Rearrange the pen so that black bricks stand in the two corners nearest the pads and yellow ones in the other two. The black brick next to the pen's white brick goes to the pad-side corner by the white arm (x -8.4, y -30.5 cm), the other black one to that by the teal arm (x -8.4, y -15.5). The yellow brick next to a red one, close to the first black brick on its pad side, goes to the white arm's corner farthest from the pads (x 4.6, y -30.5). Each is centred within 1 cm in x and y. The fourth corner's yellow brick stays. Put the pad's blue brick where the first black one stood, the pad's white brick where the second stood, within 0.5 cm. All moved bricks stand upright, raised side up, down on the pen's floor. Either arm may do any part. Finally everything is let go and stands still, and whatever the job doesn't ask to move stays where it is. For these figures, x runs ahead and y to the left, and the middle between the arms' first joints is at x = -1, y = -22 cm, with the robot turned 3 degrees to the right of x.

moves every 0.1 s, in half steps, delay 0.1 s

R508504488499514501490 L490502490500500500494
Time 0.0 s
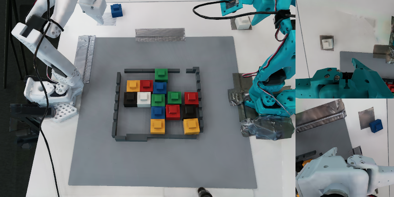C564 R474610359507599510469512406114 L563612358503600508500508400114

R514512474498528504490 L483506475499502501494
R517514468500536503482 L470508459499502501483
R517514468500538503488 L465510451497502503486
R517514471500538503482 L460512445497500503477
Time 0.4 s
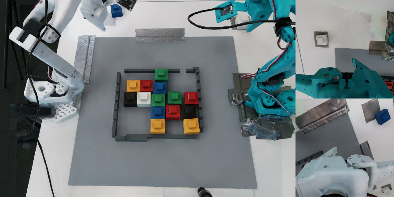C564 R477612352506600506448509415093 L557614350502600507500507400095

R517514471500538503488 L457514442497500503484
R511508482499522501492 L474508464499500501490
R511508482499524501488 L474508464497500500484
R514512474500532503489 L465512451497502500485
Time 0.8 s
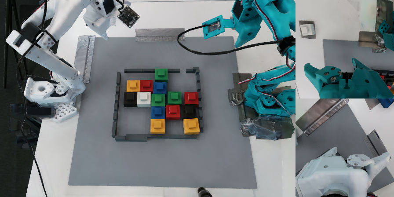C564 R479614348505600504435507424081 L551616343501600506500506400078

R511510482500524500493 L475510461497498500490
R511510482500524500488 L474508464499500501484
R512512475500532503489 L465510451499504501486
R511510482499524501492 L476508462497498500490
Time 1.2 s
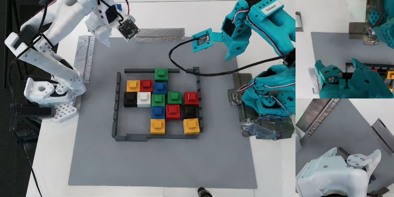C564 R482616343504600502422505438065 L543618333500600505499505400057

R511508482500524500487 L474510464497498500484
R514512474500534500489 L465514451497502500485
R511510482500524500493 L477510464499498499490
R511510482499522501488 L481508468497498497486
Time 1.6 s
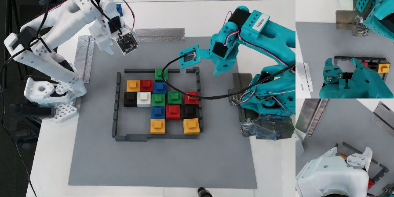C564 R484617339503600501413504451054 L537619326499600504501504400041

R511510479499526501489 L476510465497504497487
R509510481499526501493 L477508467497500497491
R511512479499526501488 L484506477499500499492
R512512478499528501489 L487504483500502500494
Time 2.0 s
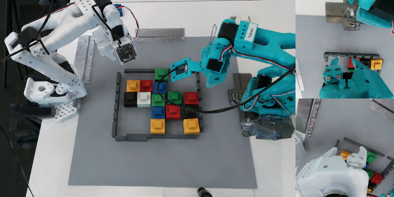C564 R486619335502600500406502466040 L533621320500600502501502400027

R508512479500526503492 L488504484
R506510483500520503488 L495502491
R506510486500518503490
R508510488500518503493 L503500503
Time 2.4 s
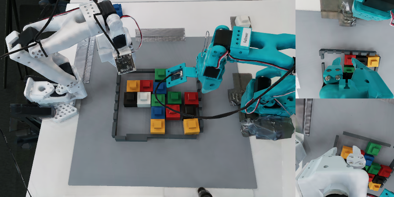C564 R487620331501600500402501479025 L531621318500600502501502400024

R508510488500516503500 L503500503
R503510489498514504500 L504500502
R502506496499510501500 L504500502
R501502501 L506502500
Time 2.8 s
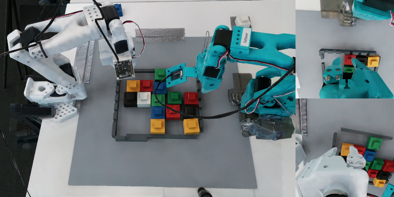C564 R488621329501600499401500486023 L531621318500600502501502400024

L506502500
R501504501
R499506501
R499504501
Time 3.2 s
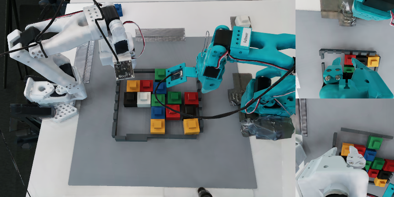C564 R488621329500600499401500487023 L531621318500600502501502400024

hold
R500504500
R500504500
R501504501
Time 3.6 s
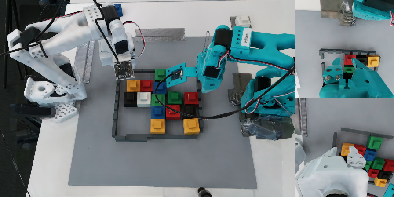C564 R488621329500600499401500487023 L531621318500600502501502400024

R499504501
R499504501
hold
hold
R500504500
R500504500
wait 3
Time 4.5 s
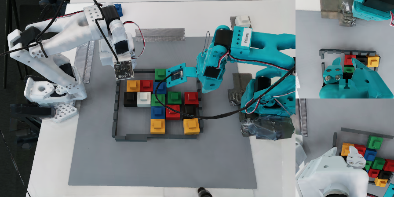C564 R488621329500600499401500488023 L531621318500600502501502400024

hold
hold
hold
R507500490501506499500 L489500485
R515502481500510497500 L477500469
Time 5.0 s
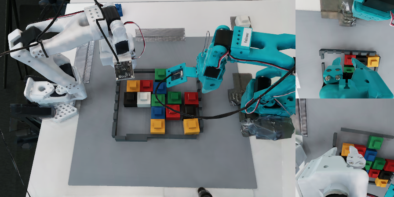C564 R488621329500600499401500489023 L531621317500600502499502400024

R518506472501514499500 L469504455500500500500
R517508471500514500500 L465504453
R514508476500512500500 L472504461499498501500
R506514486500506500500 L485516475500500500500
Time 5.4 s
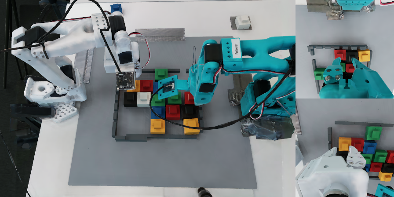C564 R492623323500600499400500501023 L526622309500600502498502400024

R500520494 L495526486
R496520498500500503500 L499526490500500497500
R496512498 L500516494
R497512497 L500514497
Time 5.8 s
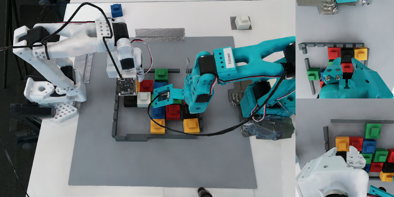C564 R492625323501600499400501502023 L525625307500600502497502400024

R499516499 L499516499
R497516500 L500518500
R497516500 L500518500
R497514500 L500516500
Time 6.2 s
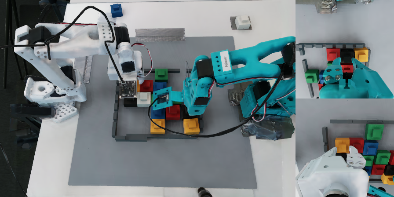C564 R492628323501600500400501502023 L524628307499600502497502400024

R500506500499500501477 L500508500500498500476
R504500499500500500477 L499500501500498500476
R503500500500498500486 L499500501500500500486
R500500500500498500486 L497500500500500500486
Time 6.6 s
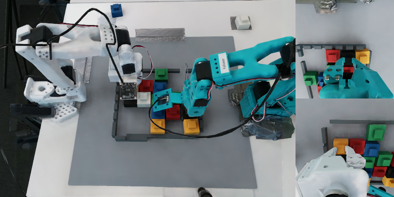C564 R492629323500600500400500502015 L524629307500600502497502400015

R499500499500500500486 L499500499500498500486
hold
R501480499 L500498508
R503460500 L498494515
R501452501 L498480510
R501450501 L497464503500500503490
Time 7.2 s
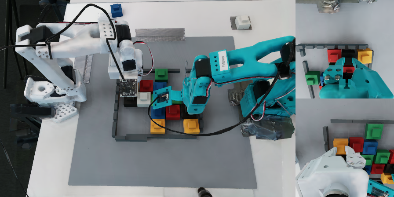C564 R492624323499600499400499502015 L525628309501600502497502400015

R496464481 L496456498
R496478463 L497452500
R494484443 L499466523
R491484432500502497490 L501478545500498500490
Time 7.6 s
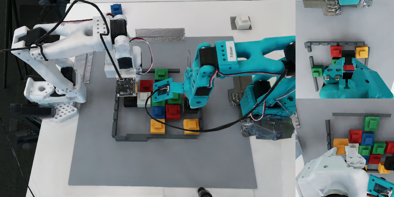C564 R492619317499600499400499501015 L524620310499600502498502400015

R493486452 L503488538
R493498460500504500490 L501494545
R491508452 L505498561
R489510447 L506500568500502497490
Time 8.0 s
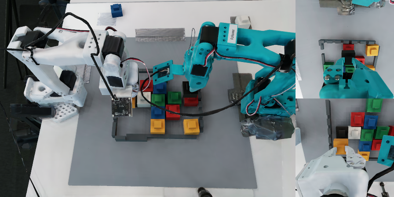C564 R491618306500600499400500502015 L525618321498600503498503400015

R490512454501504501490 L503508562
R493512463 L502516555
R495510477 L500512535
R497520491 L498520513
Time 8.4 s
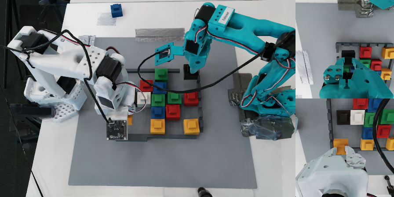C564 R490620299500600499400500504015 L526620331502600502497502400015

R497528500 L499530501
R496528501 L503532497
R499522501 L502526496
R499516501 L500518497497498497490
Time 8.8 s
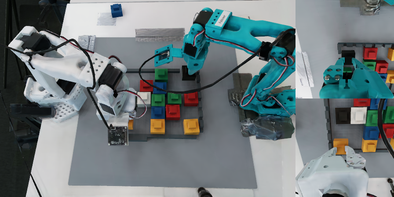C564 R490625299501600499400501504015 L526625332499600504497504400015

R496514501 L501516499
R496514498 L501516501
R494516497 L503516503
R494516497 L503516503
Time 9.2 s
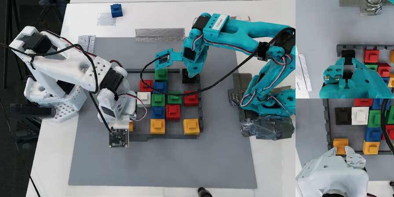C564 R489628298501600499400501504015 L526628332500600503497503400015

R496510498 L501512501
R499502499500498500514 L500504500500498500514
R500498497500498500506 L499500501501498501506
hold
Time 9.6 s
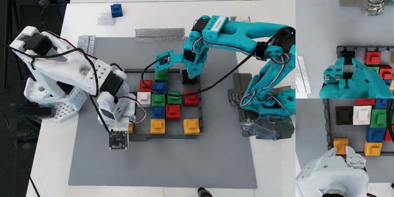C564 R489629298500600499400500504021 L526629332501600503497503400022

hold
hold
hold
hold
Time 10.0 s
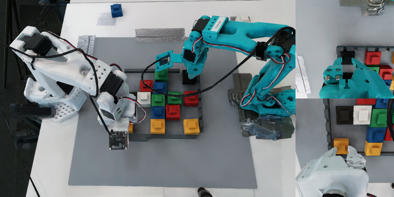C564 R489629298500600499400500503020 L526629332501600503498503400021

hold
R497480500499500499500 L499480499
R497458500 L496458496501500501500
R502454511 L511454517
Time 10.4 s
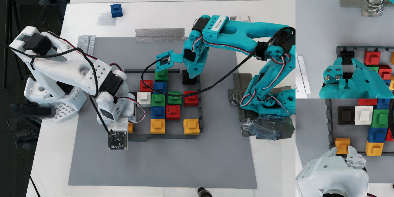C564 R488626298499600500400499504020 L526626332501600503498503400021

R508460526 L527460541
R506476519 L524476532
R505492528 L527492535
R503500541500498500500 L538500547499498499500
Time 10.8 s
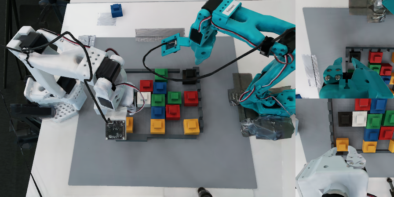C564 R489621302501600499400501505020 L531621339500600504499504400021

R502502547 L542500554
R502504547 L542502554499504499500
R504504545 L545502554
R507504543 L543500553
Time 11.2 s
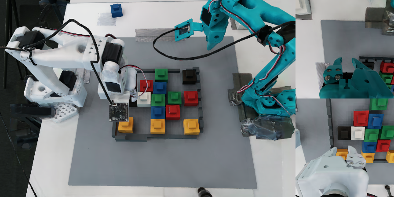C564 R490622311498600499400498504020 L540621350501600505499505400021

R506512527499496499500 L541500550
R501518513 L536500545499502499500
R500518506 L533502538
R500514506 L526502531
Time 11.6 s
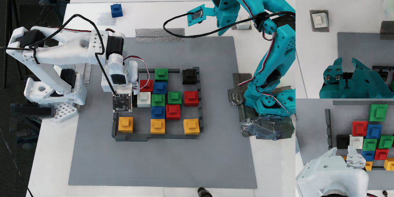C564 R491625314500600499400500503020 L547621360501600506499506400021

R500508506 L516500518
R501510504 L514500515
R500514503 L512500513
R499514501 L514502512
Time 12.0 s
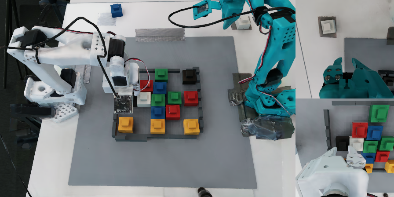C564 R491627314500600499400500503020 L550621364502600506498506400021

R499512501 L511500509
R501512501 L511500509
R500512500500500500500 L510500510
R500508500 L505502506
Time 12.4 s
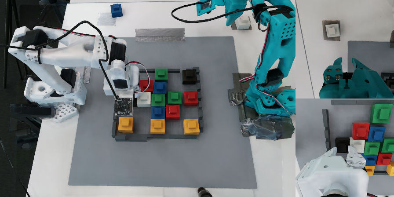C564 R491629314500600499400500503020 L552621367502600506498506400021

R501500501500500500480 L500500500
R506498503500500497480 L496498498
R504498502500500497486 L497500497
R501500501500500500486 L499502496
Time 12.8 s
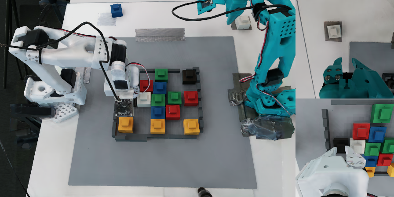C564 R491629314500600499400500503015 L552621367502600506498506400021

R501500501500500500486
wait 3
R503480503 L508500506500498500500
R503460500500500497490 L519500512501496499500
R503452500 L533502518501494499500
R501450501 L540504523504494499500
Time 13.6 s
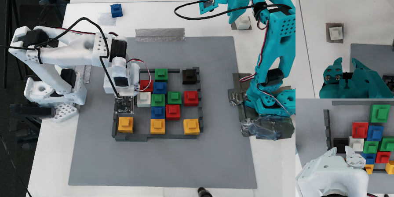C564 R491624314499600499400499503015 L555621369502600507502507400021

R501464518 L544506524504492499500
R500474535 L549504526503492497500
R498486557500498500490 L546508526501494499500
R496494566 L539514521499494499500
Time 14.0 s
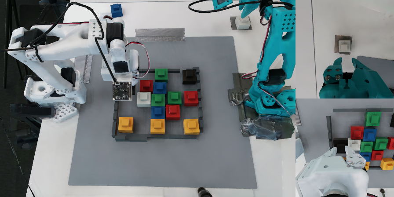C564 R491618320501600499400501505015 L564622375503599510508510401021

R495498545 L521512511
R493510531 L506518503494500500500
R493520531500502503490 L497524500492500500500
R496528523 L497526500494500500500
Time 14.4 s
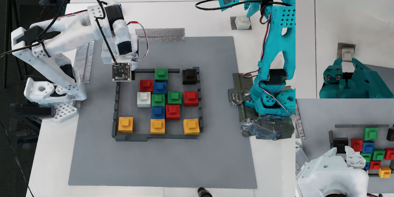C564 R491620329500600499400500505015 L567626376504600507509506401021

R498532507 L499522499
R500528500 L499518499
R499522499 L499512501
R499514499 L500506503
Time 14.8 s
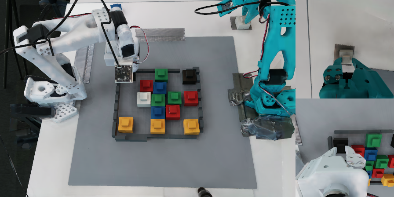C564 R491625329500600499400500504015 L567630376504600504509504401021

R497512503
R498514504
R496516504
R496514504
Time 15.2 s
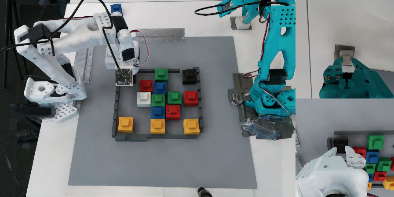C564 R490628329500600499400500505015 L567630376504600505509504401021

R496510504
R500504503501500499514
R501498504500498497506
R501498504
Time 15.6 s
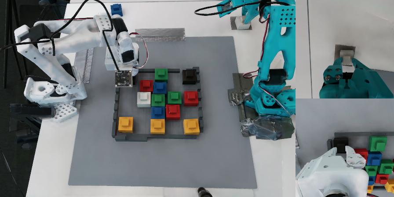C564 R490629330500600500400500504022 L567630376504600505509505401021

hold
hold
hold
R498478504 L500500500500500500480
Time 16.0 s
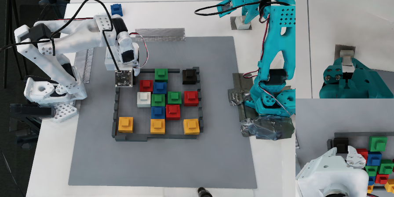C564 R490629330500600500400500504020 L567630376504600505509505401021

R497458503500500497500 L501502499500500500480
R495454513 L500500500500500500486
R495458524503500494500 L500500500500500500486
R487478545503498494500 L501480501503500500486
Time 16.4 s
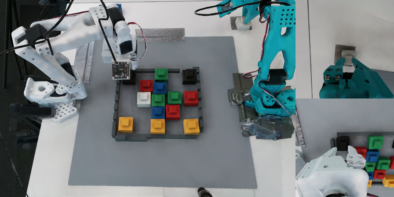C564 R489622334501600500400501505020 L567630376504600505509505401015

R482492563505496493500 L501460501
R479500569506494495500 L501450499507500499490
R480500570507494496500 L500454497513500499490
R480500570507496496500 L483472475506500500490
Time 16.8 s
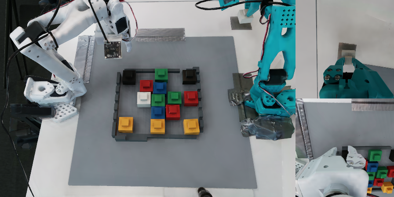C564 R485621345504600503400504503020 L567622376504599512509511401015

R479500571507496496500 L465486456
R482500560506494497500 L458490446500502503490
R485500552506496497500 L460488442500502503490
R486502546506498497500 L461488441497502503490
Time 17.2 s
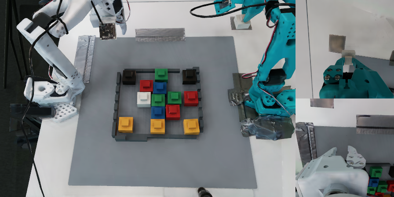C564 R482621358506600508400506501020 L560620365502600509507509401015

R486500546504496499500 L460490439
R486500546504498499500 L460492439497502503490
R484502545503498500500 L461492441496502501490
R489502526 L476494462
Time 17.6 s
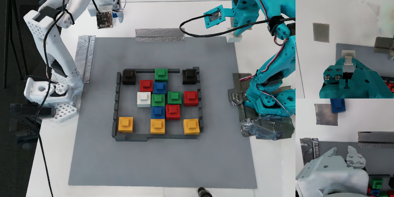C564 R480621368507599513400507499020 L552618354501600509504509400015

R489502524501498501500 L476496459
R488500531 L467498444496502501490
R484502536501498501500 L461496435494500500490
R489500529 L463496436494502500490
